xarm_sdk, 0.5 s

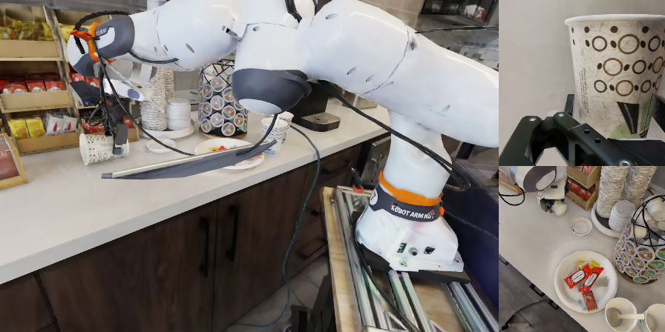R 773 -111 33, 17 10 -98, 77 -64 7, 78. Camera 267 536 397, 12 -88 -47, -98 -18 9
arm.set_servo_cartesian([772.8, -111.2, 32.9, 176.0, -10.9, 50.9])
arm.set_gripper_position(749)

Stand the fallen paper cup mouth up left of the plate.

arm.set_servo_cartesian([792.0, -89.4, 13.6, 174.8, -10.8, 52.4])
arm.set_gripper_position(754)
